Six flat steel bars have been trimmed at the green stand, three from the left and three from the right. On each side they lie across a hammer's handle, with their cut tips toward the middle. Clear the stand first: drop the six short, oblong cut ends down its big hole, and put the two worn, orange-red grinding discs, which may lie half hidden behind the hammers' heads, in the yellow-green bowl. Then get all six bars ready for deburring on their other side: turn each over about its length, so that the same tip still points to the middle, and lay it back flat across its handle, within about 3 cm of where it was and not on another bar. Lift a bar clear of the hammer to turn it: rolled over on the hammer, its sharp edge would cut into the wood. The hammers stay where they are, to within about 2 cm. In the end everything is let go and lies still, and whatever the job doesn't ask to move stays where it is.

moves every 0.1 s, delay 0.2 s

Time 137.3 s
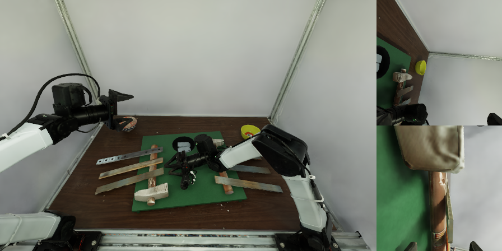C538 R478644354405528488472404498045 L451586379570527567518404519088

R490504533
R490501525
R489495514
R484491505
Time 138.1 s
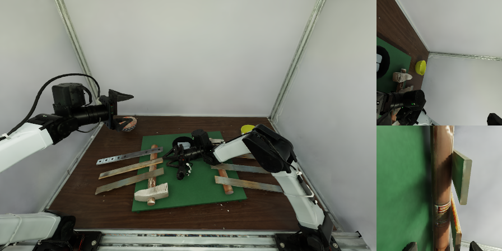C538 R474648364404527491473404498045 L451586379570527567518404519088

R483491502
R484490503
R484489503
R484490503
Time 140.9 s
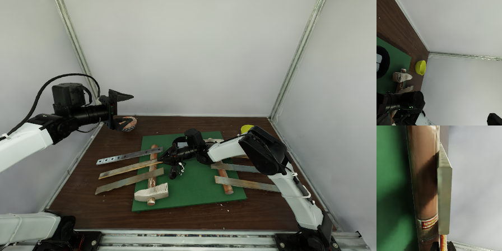C538 R467646364404528491472404498005 L451586379570527567518404519088

R501432499487503501495
R500438499467509500495
R500442499450514499495
R499445500437519498495
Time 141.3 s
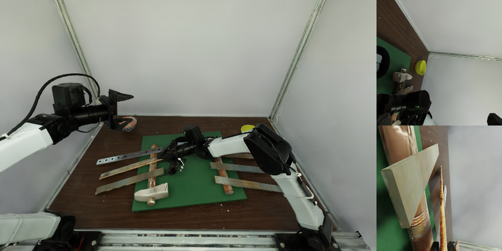C538 R467642364406533490466406510005 L451586379570527567518404519088

R499447500429521497495
R499448500426522497495
R499450500423522497495
R499451500422522496495
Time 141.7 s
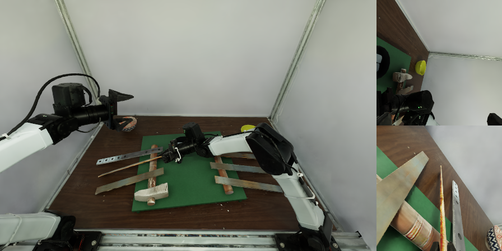C538 R467639365407535489468440573005 L451586379570527567518404519088

R499451499422522496495
R499451499422522496495
R499452499422522497495
R499452499422522497495
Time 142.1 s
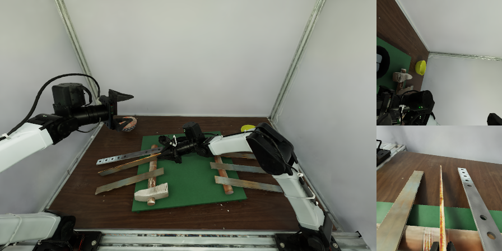C538 R466638367407535486490511599005 L451586379570527567518404519088

R499452498422522497495
R499452499422522497495
R499452499423522497495
R500464498442516500495
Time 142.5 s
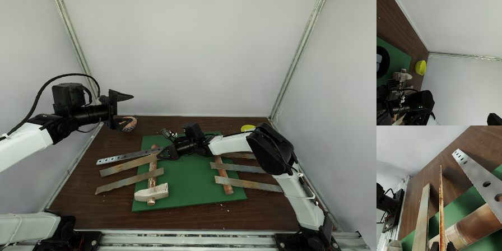C538 R467639368407534485515571569005 L451586379570527567518404519088

R500476496461510503495
R499475497481505506495
R500484496490502508495
R499490496495500508495
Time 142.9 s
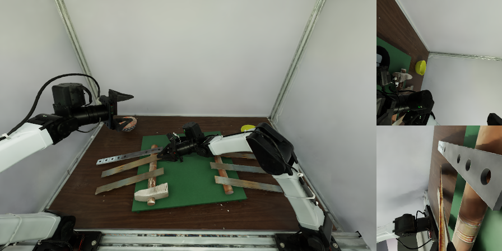C538 R467642368407532485531595509005 L451586379570527567518404519088

R499495495497499508495
R499494496500498508495
R499497496501497507495
R499498496503497506495
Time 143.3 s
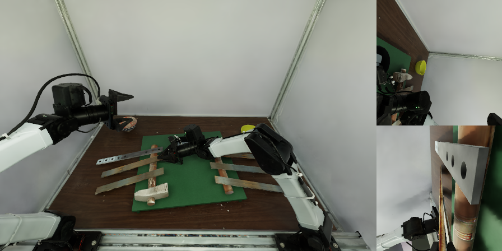C538 R467644368406530485530595500005 L451586379570527567518404519088

R500500496503497506495
R501501496503497505495
R501503496503498504495
R501504495503498504495
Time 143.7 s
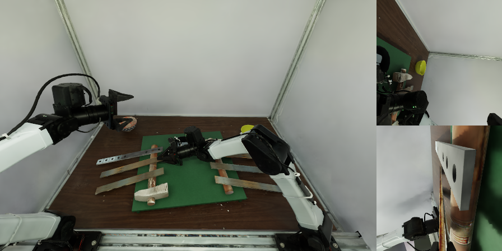C538 R467645368405527484528596500005 L451586379570527567518404519088

R502505495503498503495
R502505496502498503495
R502504496502498502495
R502503496
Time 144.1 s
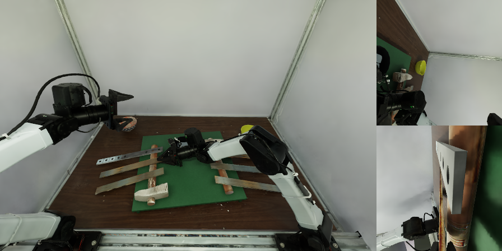C538 R467646368405526484526597502005 L451586379570527567518404519088

R502502495
R502501495
R502502495
R503502496
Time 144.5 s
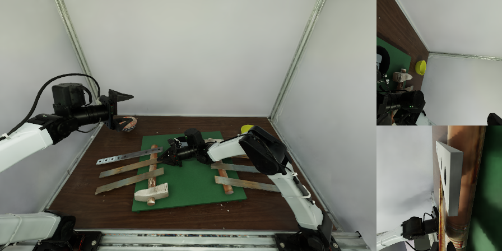C538 R467647368405525484525597502005 L451586379570527567518404519088

R502501496
R502501496
R501500497
R501500497
R501499497
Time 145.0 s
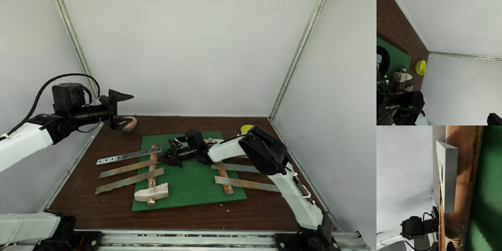C538 R467647368404525484525597503005 L451586379570527567518404519088

R501499497
R501499497
R501499498
R501500498
R501500498
R501500498
R501499498
R501500498
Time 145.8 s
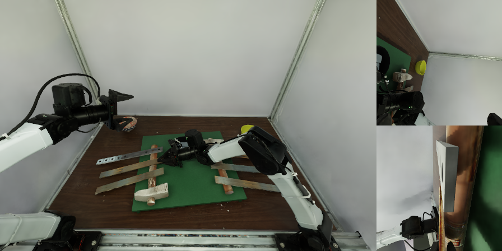C538 R467647368404525484524597503005 L451586379570527567518404519088

hold
hold
hold
hold
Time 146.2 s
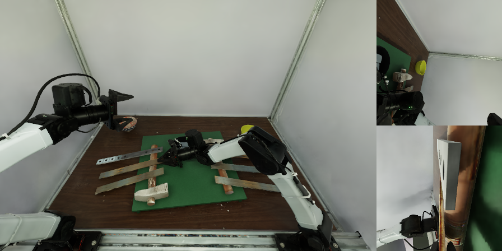C538 R467647367404524484524597504005 L451586379570527567518404519088

R500500499499500500540
R500500499499500500540
R500499501499501500534
R497497508501504500500
R497496509502505500500
R497496509502505500500
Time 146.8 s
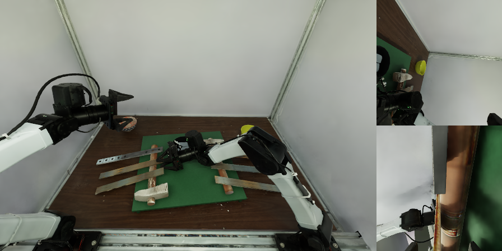C538 R468648365405524479524597503045 L451586379570527567518404520088

R497496509502505500500
R497496507501504500500
R505487507
R513479506
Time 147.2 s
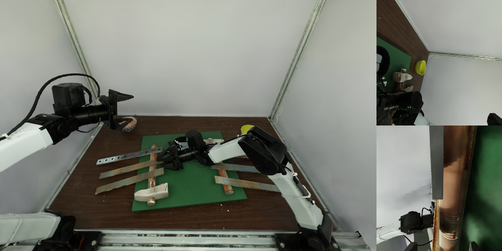C538 R468648366405525482525597503045 L451586379570527567518404520088

R523474506
R530471505
R523482519501501502500
R513497531501501503500
